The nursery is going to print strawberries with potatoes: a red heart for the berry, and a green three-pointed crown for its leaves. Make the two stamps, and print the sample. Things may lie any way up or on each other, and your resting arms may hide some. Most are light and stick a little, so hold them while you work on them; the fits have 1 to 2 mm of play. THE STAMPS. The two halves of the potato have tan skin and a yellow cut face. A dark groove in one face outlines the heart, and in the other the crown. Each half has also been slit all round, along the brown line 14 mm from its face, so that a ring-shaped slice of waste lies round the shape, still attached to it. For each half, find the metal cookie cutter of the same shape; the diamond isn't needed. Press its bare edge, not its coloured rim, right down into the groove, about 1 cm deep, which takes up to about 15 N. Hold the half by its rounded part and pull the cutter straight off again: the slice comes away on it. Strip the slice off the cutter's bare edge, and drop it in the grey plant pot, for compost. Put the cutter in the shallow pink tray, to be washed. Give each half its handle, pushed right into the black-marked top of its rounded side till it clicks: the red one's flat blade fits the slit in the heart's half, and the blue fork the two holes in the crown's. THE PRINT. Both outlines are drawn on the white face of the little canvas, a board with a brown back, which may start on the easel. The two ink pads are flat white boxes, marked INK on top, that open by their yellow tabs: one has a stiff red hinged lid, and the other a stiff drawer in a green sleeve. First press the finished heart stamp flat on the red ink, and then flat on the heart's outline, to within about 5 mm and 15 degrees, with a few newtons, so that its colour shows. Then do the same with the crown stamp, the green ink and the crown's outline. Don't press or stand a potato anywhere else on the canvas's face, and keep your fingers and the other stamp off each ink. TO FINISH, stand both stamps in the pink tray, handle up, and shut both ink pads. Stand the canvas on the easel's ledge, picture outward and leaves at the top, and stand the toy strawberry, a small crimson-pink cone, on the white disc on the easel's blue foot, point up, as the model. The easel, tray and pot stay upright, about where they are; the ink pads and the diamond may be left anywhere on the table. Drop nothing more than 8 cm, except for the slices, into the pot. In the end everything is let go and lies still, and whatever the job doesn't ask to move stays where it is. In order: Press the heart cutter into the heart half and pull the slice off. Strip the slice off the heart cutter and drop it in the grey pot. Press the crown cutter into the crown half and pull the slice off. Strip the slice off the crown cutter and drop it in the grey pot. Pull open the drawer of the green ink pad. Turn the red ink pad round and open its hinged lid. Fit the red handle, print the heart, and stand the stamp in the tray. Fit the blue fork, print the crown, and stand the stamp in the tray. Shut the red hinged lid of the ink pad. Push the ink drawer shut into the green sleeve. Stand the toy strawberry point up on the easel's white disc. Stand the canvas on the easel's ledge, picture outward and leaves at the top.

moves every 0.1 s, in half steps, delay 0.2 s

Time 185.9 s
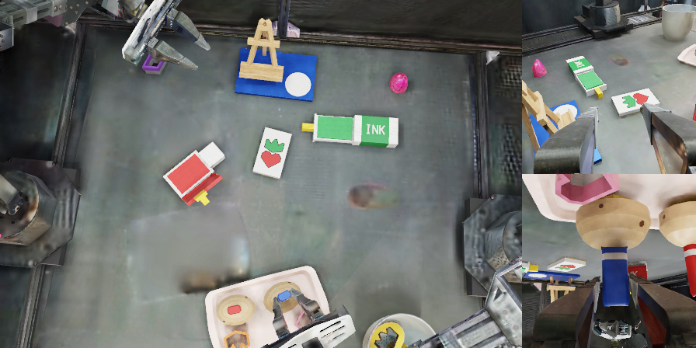C575 R518734257470571564409501457023 L483715360585517450449501414037

hold
hold
hold
hold
hold
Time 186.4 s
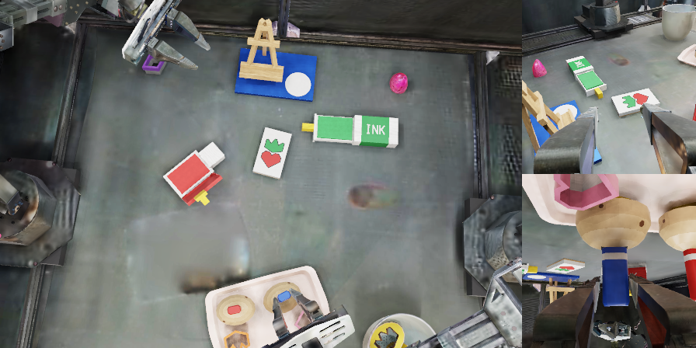C575 R518735257470571564410501457023 L483715360585517450449501414037

R500500500500500500515
R500502500500500500515
R500500500500500500512
hold
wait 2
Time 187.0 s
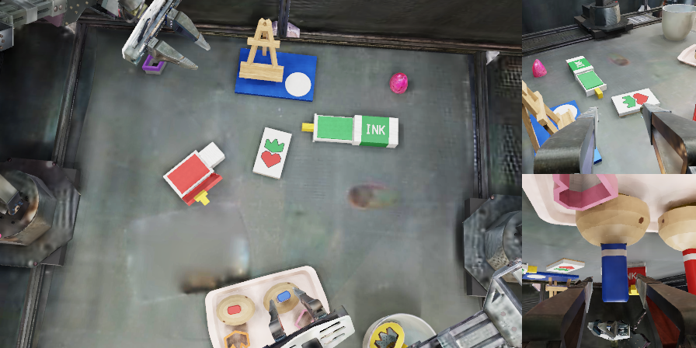C575 R517735257470570564410500457036 L483715360585517450449501414037

hold
R514460465496500502500 L503480458505512510508
R527418430494500504500 L506460413509524517508
R531406452485516513500 L507462423509522513505
R530416494477532522500 L505478458506512506500
R525426542468550528522 L499494488
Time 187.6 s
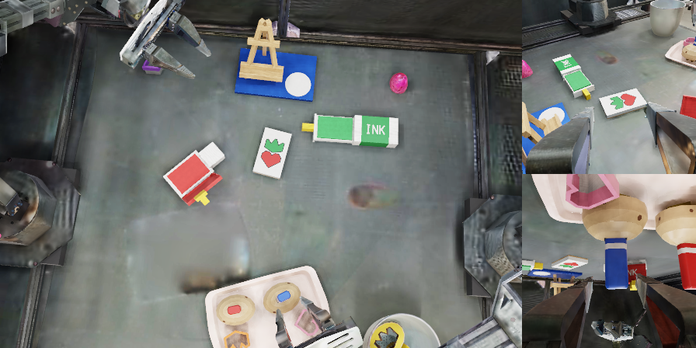C575 R521730251471571564409500458036 L483711353580524444443500418044

R525430562464558533522 L500496496
R531432572463564537512 L500496496
R539436571461568537500 L500494498
R545440567459570537500 L500496498
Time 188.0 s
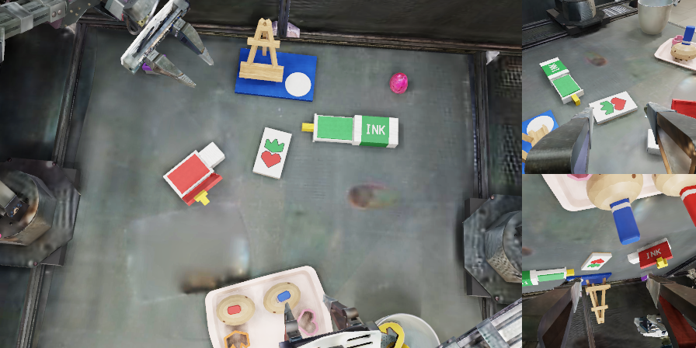C575 R526718256476577558403479488056 L484710349577526442440500420044

R545440565459570539500
R548442559461570539500
R550448555461570537500
R554452548461570537500
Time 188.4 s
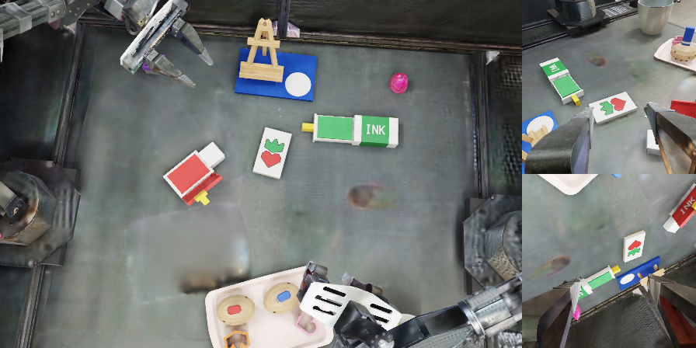C575 R534708268480585548416460536057 L484710349577526442440500420044

R553454546460572535500
R555456540460572535500
R557458538460572533500
R556462532460572533500
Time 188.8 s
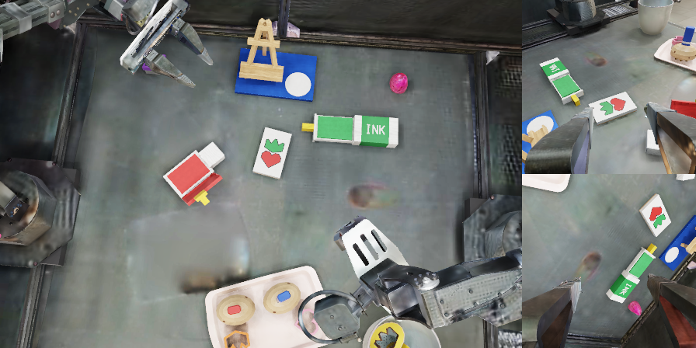C575 R544700276479591536451458577057 L484710349577526442440500420044

R554464528460572533500
R536470522460574529500
R517474517460574527500
R481486513461576519500
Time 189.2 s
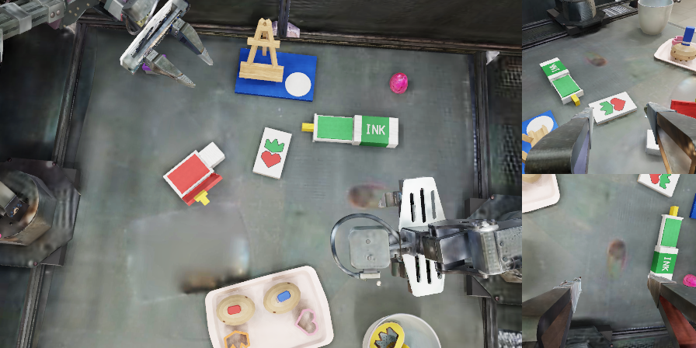C575 R554693281474594524499475597057 L484710349577526442440500420044

R453490513461576515500
R423496516465568509500
R407502519466562506500
R401510523470558504500 L497482458505512510500
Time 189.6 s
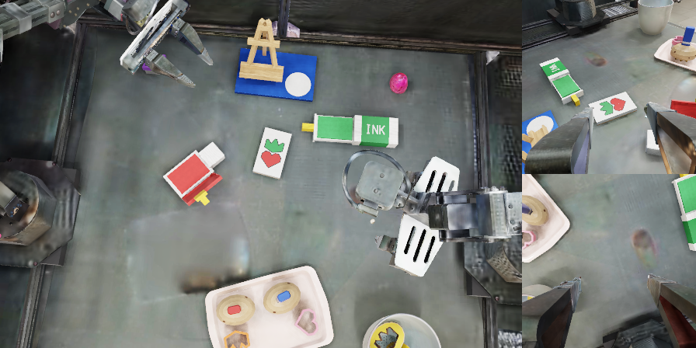C575 R552691283473595514546499589057 L484710349577526442440500420044

R402514527472554502500 L492466414511524519500
R398520533472554502500 L480452365522534530500
R397526539472558502500 L469446340529540536500
R397532547472560502500 L444450338537538539500
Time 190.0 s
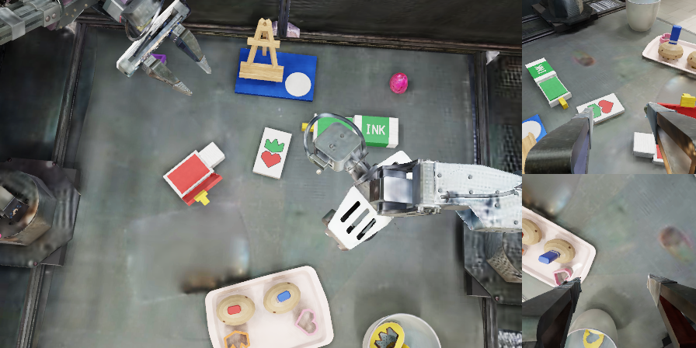C575 R537695286477597506574514566057 L483705340571534438434498425044

R398538553472562500500 L425458345543534541500
R396550564470566500500 L408476368551526542500
R395556572468568500500 L400490385557520546500
R407556573472564500500 L423510429553512544500
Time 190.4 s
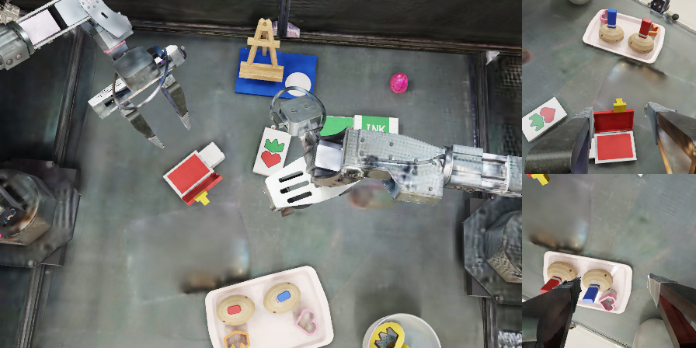C575 R520702293480598497593520530057 L473695312545563436421495439044

R419552572474558500500 L447524464547508541500
R430548563478550502500 L482538497539502539500
R440546564480546501500 L507540512537498537500
R446542564480546501500 L531548518535498536500
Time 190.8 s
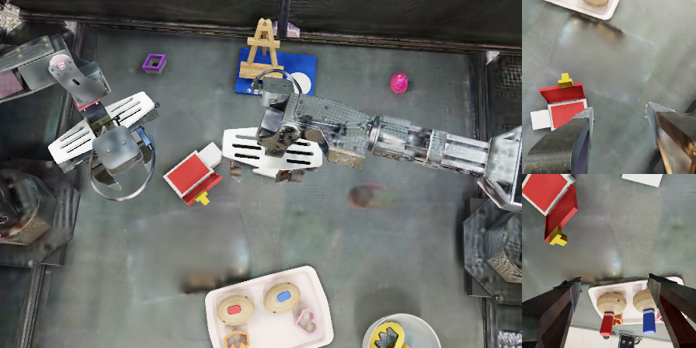C575 R506713303480597490598519493057 L460695299523586454418491443044

R449546566480546501500 L545554519535498536500
R455546567480546501500 L557560516536500533500
R459548569480544501500 L561562514538500533500
R463548571482544501500 L567564505540502529500
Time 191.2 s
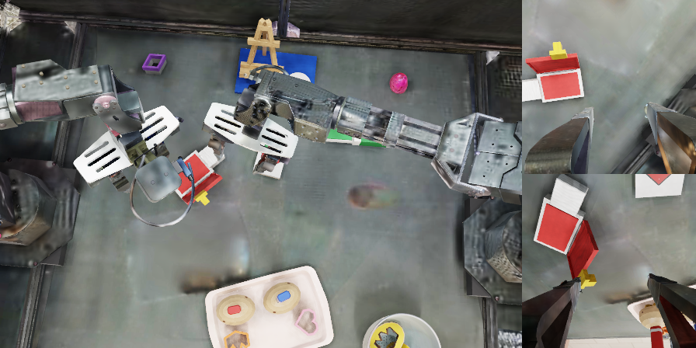C575 R497726314479596482591512459057 L462704300499597476423484439044

R465552569482544501500 L568564501544502525500
R469548564482542501500 L566564495543504519500
R474544564482540501500 L566562491543506515500
R483520545490526503500 L565562485545508511500
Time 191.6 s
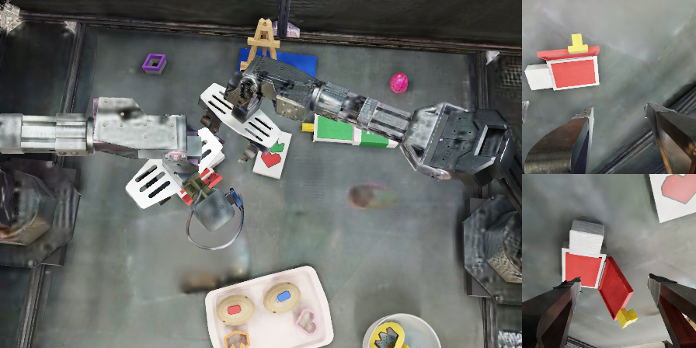C575 R492737323477595477578504438057 L471713301483599496426485435044

R488496527496512504500 L567560481547508507500
R491482515500504506500 L547538487530508502500
R491480509500502506500 L528516494514506499500
R493480509 L514506505506502498500
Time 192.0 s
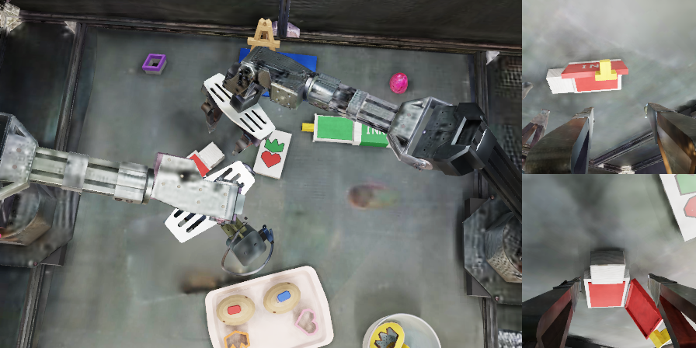C575 R490744330474593474567498426057 L481725298475594524425497435044

R492482507 L513502507
R494484506 L512502505
R497488508 L510504505
R499492508 L508502503
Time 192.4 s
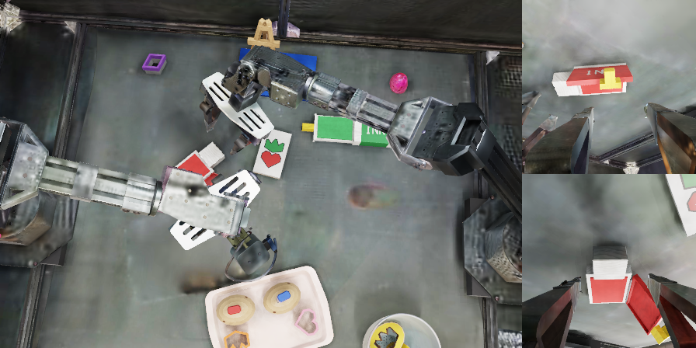C575 R489743330473593474567498425057 L482726297476593527423499436044

R498492504 L506500502
R500494502
R500496500
hold
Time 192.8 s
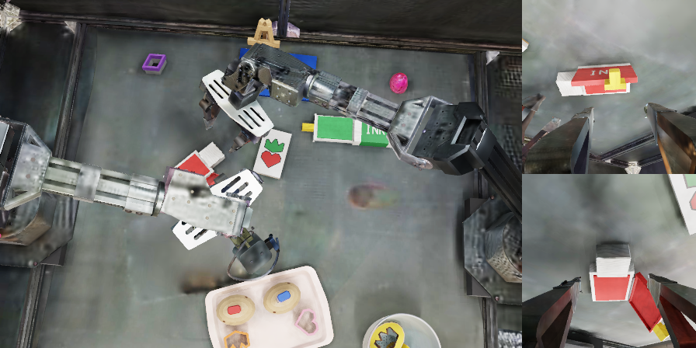C575 R489743331472593474566499425057 L483726298476593528423500436044

R500496500
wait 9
R491534489 L491528511
R482566475 L482560523
R478576473502500500500 L476570526
R478578468 L476564526500498504500
R490562479 L483542515
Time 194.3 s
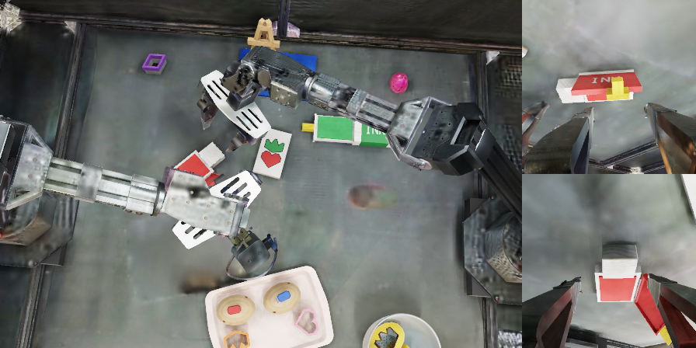C575 R486745331470592476565502424057 L483732299478593528423501436044

R499546490 L488526507
R502534496 L490512505
R504528496 L490508505
R504528496 L490506505
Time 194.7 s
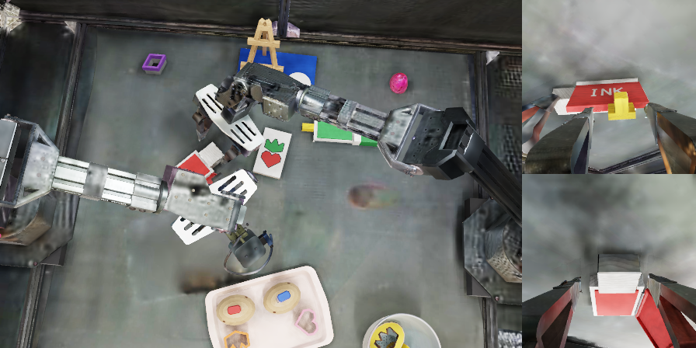C575 R484751328470592476566502425057 L482738301477593528423501436044

R504526494 L490506505
R504528496 L488506503
R506528496 L492504505
R504520496 L496502502
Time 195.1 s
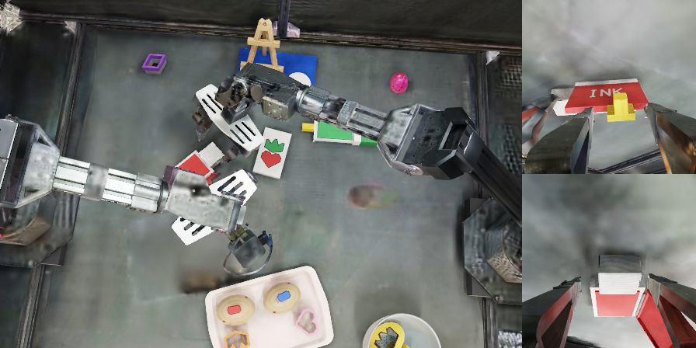C575 R484752328470592476565502424057 L481738301477593528423500436044

R500510494
R500506498
R502504500
hold
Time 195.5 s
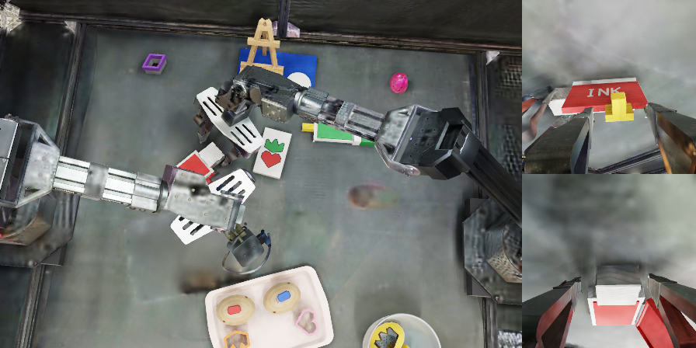C575 R485754328471593476565500424057 L481739302476593528423500436044

R500498500
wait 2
R500500498500500500460 L500500500500502498474
R500498500500500502460 L500500500500502498474
R500498500500500502460 L500498498498500498484
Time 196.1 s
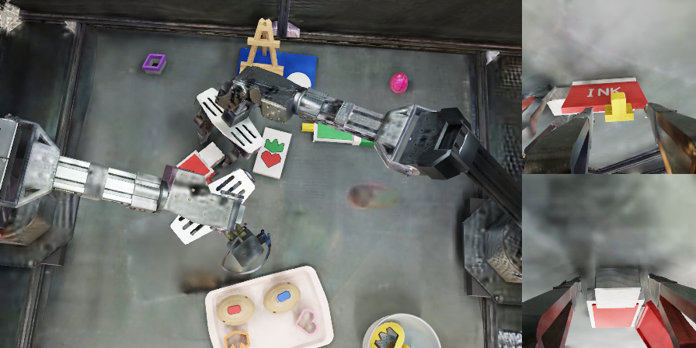C575 R485755328471593475566500425050 L480739302476593528423500436039

R500500500500500500463 L500498500498500500495
R500498498500500500463 L500498500500500500495
R500498498500500500463 L500498498498500500495
R506512500500500496490 L500498500500500500505
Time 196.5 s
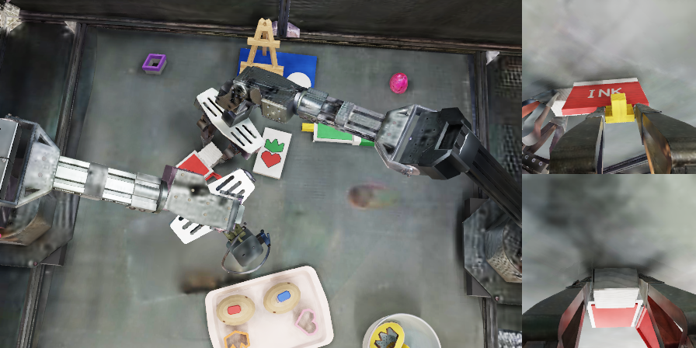C575 R485755328471592475566500425038 L480739302476593529423500436023

R514530497499500492490
R514528497500500494490 L493492509487500489500
R514526497500500494490 L485486517476500480500
R512526497500500494490 L478484526470500474500
R512526497499500492490 L476486530468500472500
R512526497499500492490 L476488532468498472500
R512526497500498494490 L474494534468498472500
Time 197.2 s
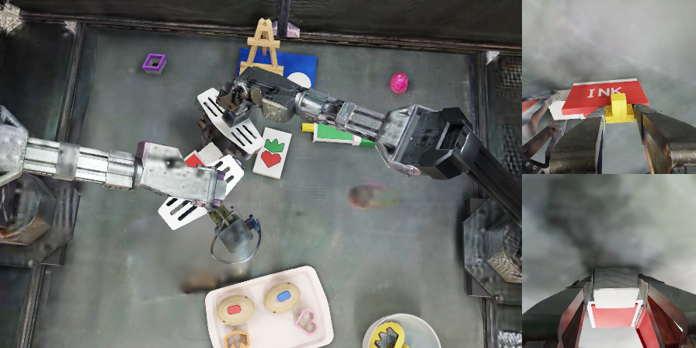C575 R485755328471592476565501424038 L479738304486598517423500437023

R512526497500498494490 L474498534470498472500
R512524497500498494490 L472504534470498472500
R512526497499498492490 L474508534468498474500
R512526497499498492490 L474512534468496474500
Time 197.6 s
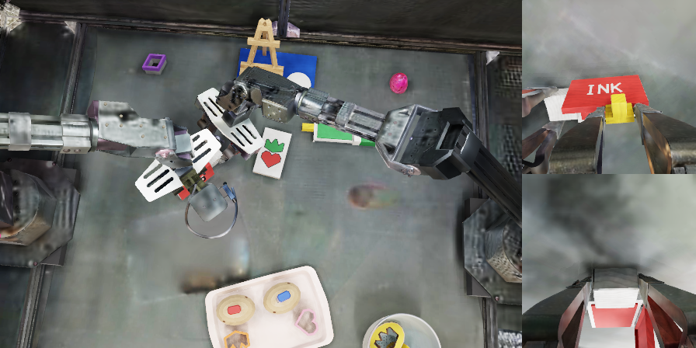C575 R485755328470592476564501424038 L474736309506600494422500437023

R512526497500498494490 L474518532468494474500
R512526497500498494490 L476522532468494474500
R514528497499496492490 L476528532466494476500
R514526497499496492490 L476534530466494476500
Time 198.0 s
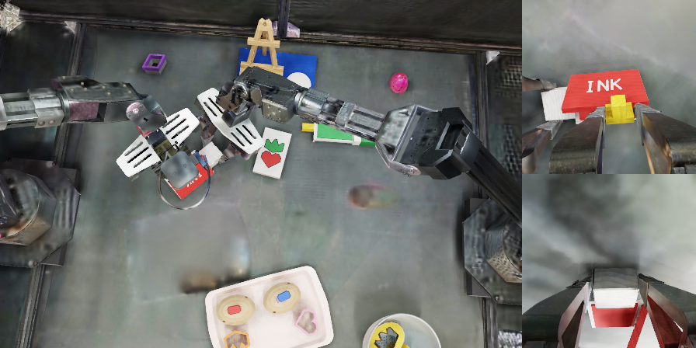C575 R485755328470592476564501423038 L470738314523594474422502438023

R514526497499496492490 L480540527464494476500
R512524495500496494490 L482542525464494476500
R512526495500498494490 L483544521464494478500
R512526495500498494490 L487544517464494476500
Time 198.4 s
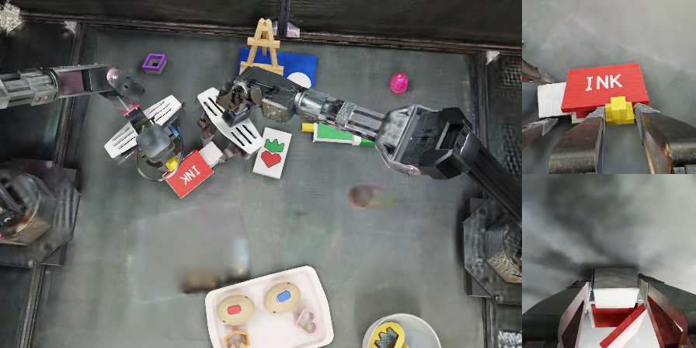C575 R485755328471592476564501424038 L467742318538581456422503438023

R512526497500498494490 L491544513464496478500
R512526495500498494490 L494540506469496480500
R512524493500496494490 L496534504473496486500
R508516495 L496524502483498493500
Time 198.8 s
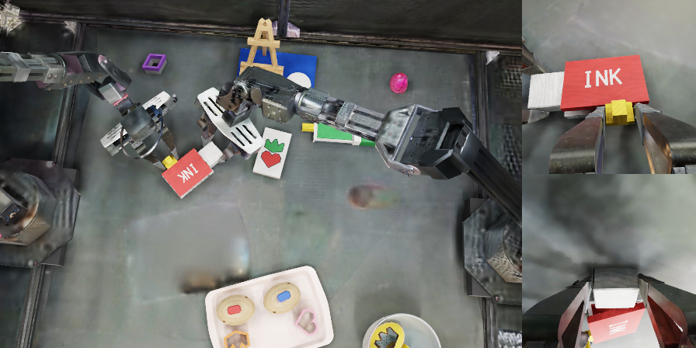C575 R485755328470592476564501424038 L465748320550564442423503437024

R506514496500498496490 L496518500492500501500
R504508498 L496516500
R502506498500498498490 L496514500
R500500498 L494516500500500504500
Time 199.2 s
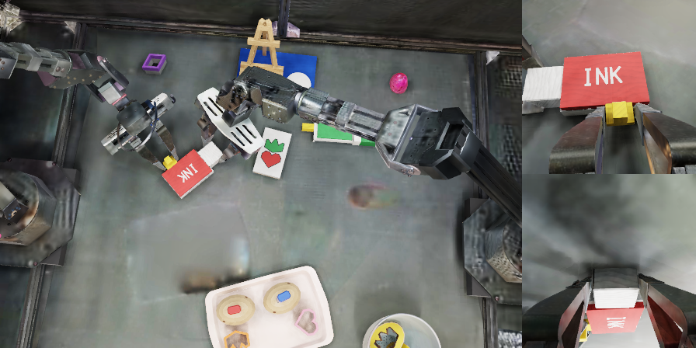C575 R485755328471592476565501424038 L465751320554557437423502436024

R498498496500498500490 L494514502
R500498498 L494514500
L494514500
L494514500
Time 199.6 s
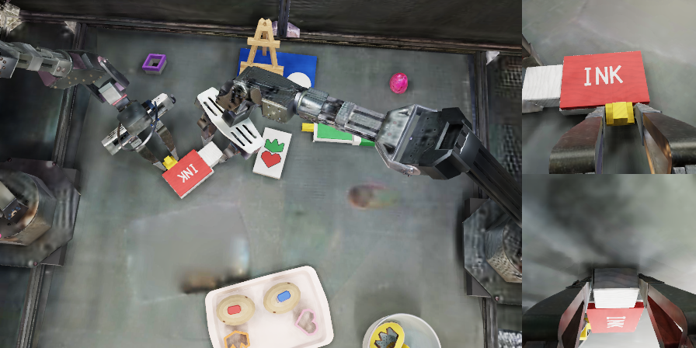C575 R485755328471593476565501424038 L465751320554557437423502436024

L494514500
L494514500
L494514500
L494514500
L494514500
R500498500 L500504498500500502500
R502498500500500498490 L504494496500502498500
R504500500500500498515 L504494496500502498514
R502500498500500498515 L502496496500502500513
R500500500500502500512 L500498496500502500509
L502500494
R498498504 L500502496
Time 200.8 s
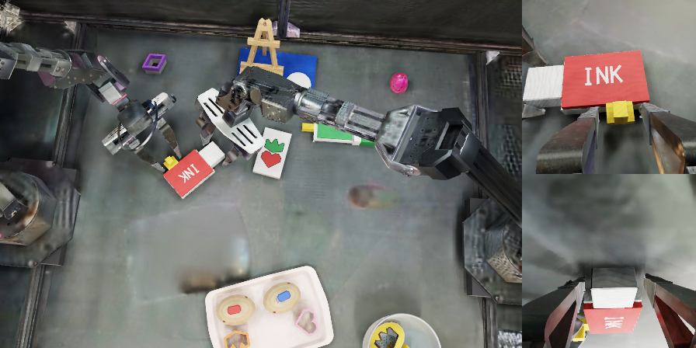C575 R485755327472593475566500425050 L465751321554557438423503436035

R500500504 L500500494
L500500494
R517462517 L477476522
R530420530500506500500 L455450549498500502500
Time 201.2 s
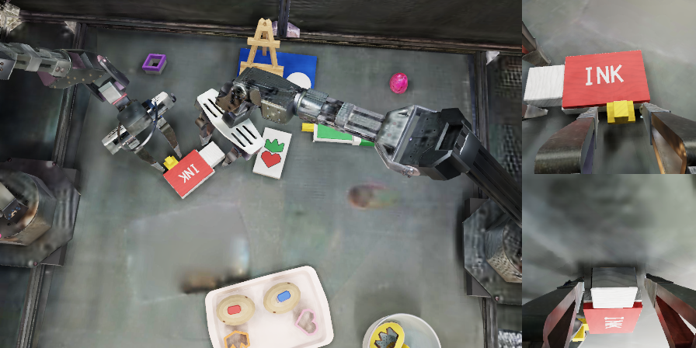C575 R485755327472593476566500425051 L465751321554557438423503436036

R560412554500516500500 L464420555500496504500
R581426572502528500500 L479406542501494508500
R602452575502534498514 L506440530505496518500
R609464570502534496514 L522480532508494526500
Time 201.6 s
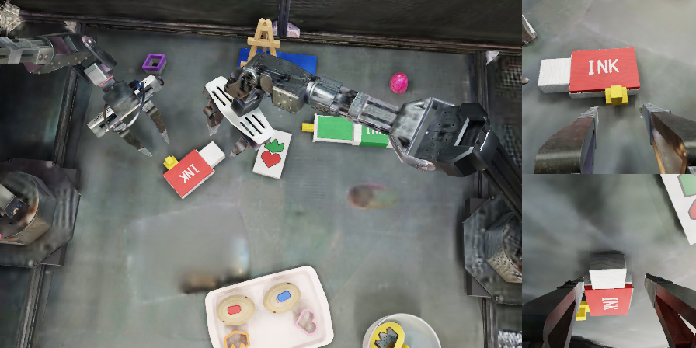C575 R491745331472593476562499422051 L460741327553558438424500435036

R614472556502534496508 L540510533510490531500
R620480546502534496500 L549524539512488531500
R627484537504536496500 L563532544514482533500
R636488528502536494500 L574534547516478533500
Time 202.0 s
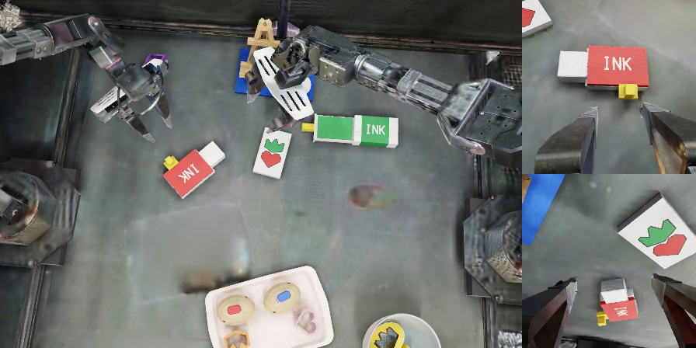C575 R510739343470594483545498411064 L463738332546568443429489430036

R647496516502538494500 L589532546520474529500
R653502505502538494500 L603528545522470525500
R652510491502538494500 L619520542523468518500
R649516479500536494500 L629512537525466512500
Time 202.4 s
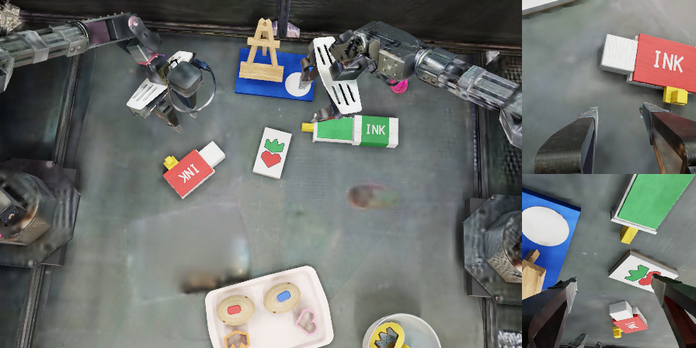C575 R534737347470595491525499403064 L476743339537582456444482419036

R632522473500532494500 L626506525523468506500
R614524472500528494500 L618498518520472499500
R582532472498520494500 L599494511516478495500
R561536478498516496500 L583490508514482493500
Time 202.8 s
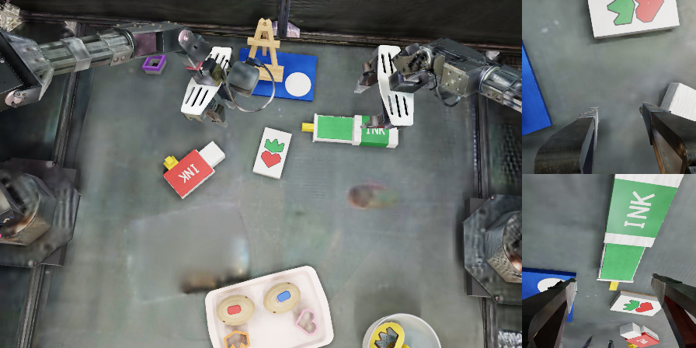C575 R559737344471596499505500400064 L495746344536590474464487407036

R543540481498512496500 L573488505512484493500
R535538485498512496500 L568486503509486491500
R527536486496510496500 L572484499509486489500
R525532488496508496500 L576482497509484487500
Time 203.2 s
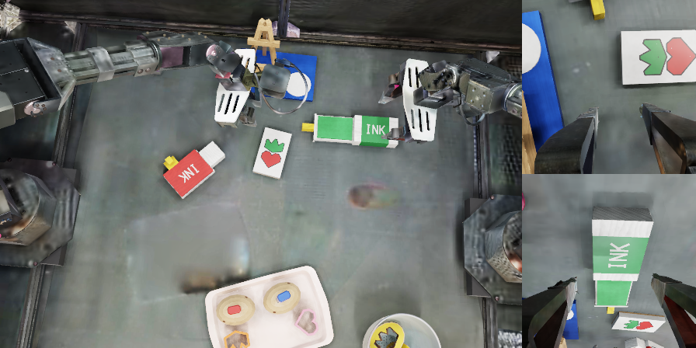C575 R569741340472596502496501400064 L508746344540590484476493403036

R518524493496506496500 L587478490507482485500
R512518495 L595474483507480483500
R508514497 L569478489507488487500
R508514497 L540482497505496490500
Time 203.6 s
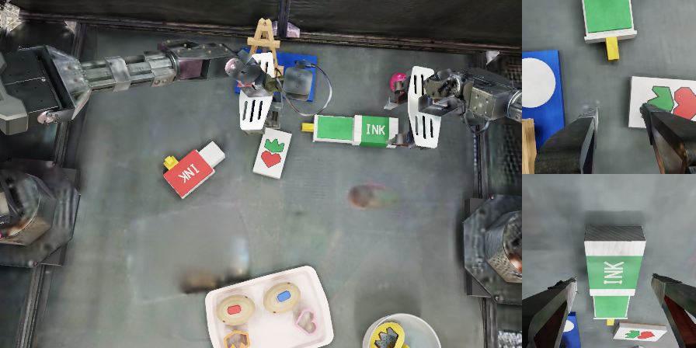C575 R571744339473596503493501400064 L520745343545589491487497401036

R508514497 L519486507504498494500
R506512500 L515488511504498494500
R506512498 L513488511504498494500
R504512498 L513488511504500496500
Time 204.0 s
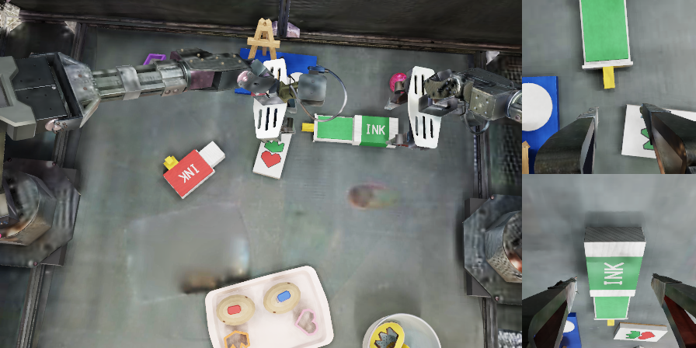C575 R571744339473596503493501400064 L525744340548588494490499401036

R504508498 L509490507
R504504498 L506492506
L502496504
hold
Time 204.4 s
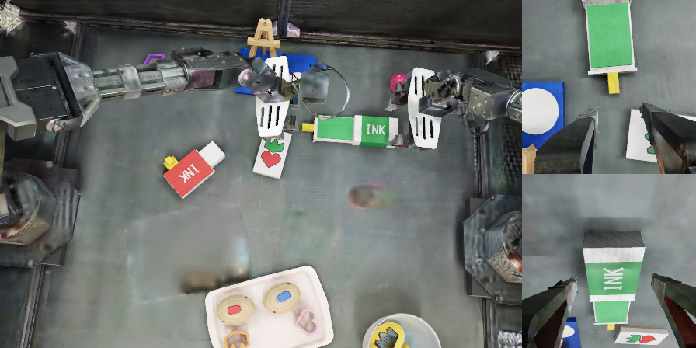C575 R572745338474597502492500400064 L527742341549587495490500401036

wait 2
R498506500502498502500
R498512500
R496516502
R496512502
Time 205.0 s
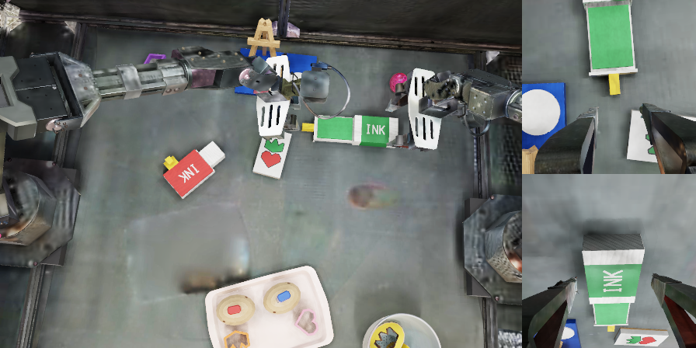C575 R572746338474597502492500400064 L527742341549587495490500401036

R496506500
hold
hold
hold
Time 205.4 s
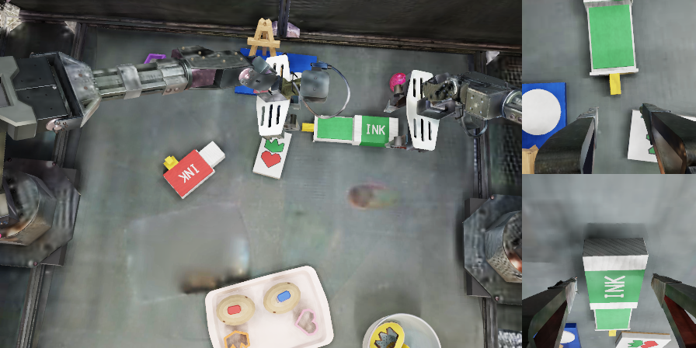C575 R572748339474596502491500400064 L527742341549587495490500401036

hold
hold
hold
hold
hold
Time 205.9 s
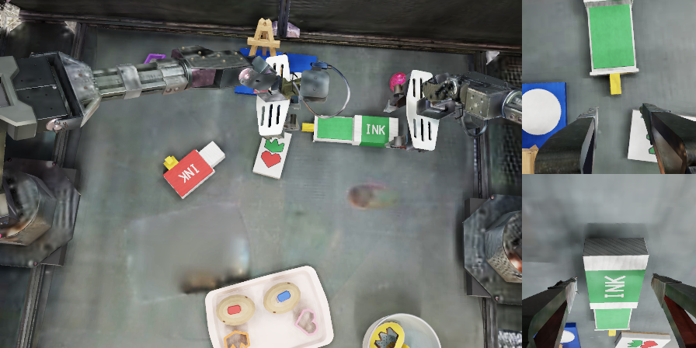C575 R572748339473596502492500400064 L527742341549587495490500401036

R498504500 L516524497
R498508500 L528542496500498498500
R496508500 L533546492
R498506500 L525528488
R496506498 L523522486
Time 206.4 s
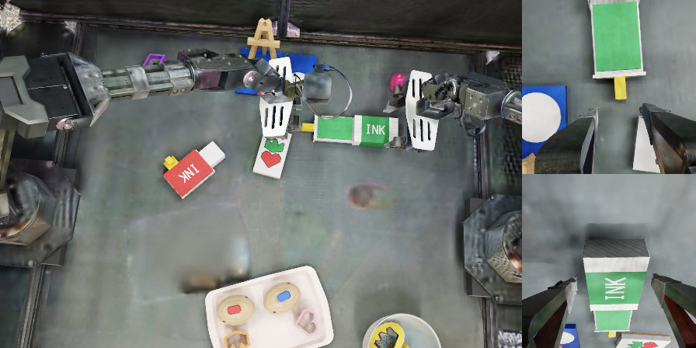C575 R572749339473596502492500400064 L529747343549587496491500400036

R496508500 L523520486
R496508498 L521524486
R498506500 L517512487
R496510498 L511504489
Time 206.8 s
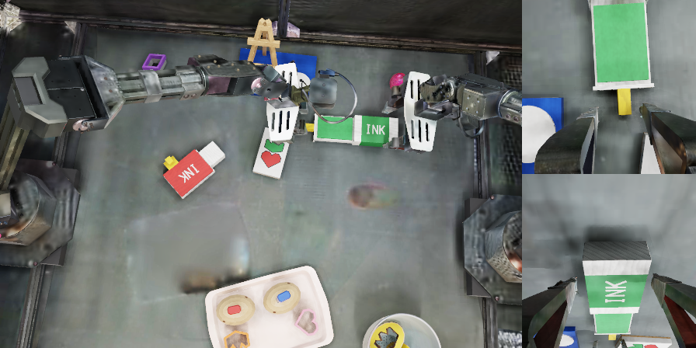C575 R571750339473596502492500400064 L532752342550587496492500400036

R496514498 L509498489
R494514498 L507500489
R494514500 L507500489
R494516498 L505500492
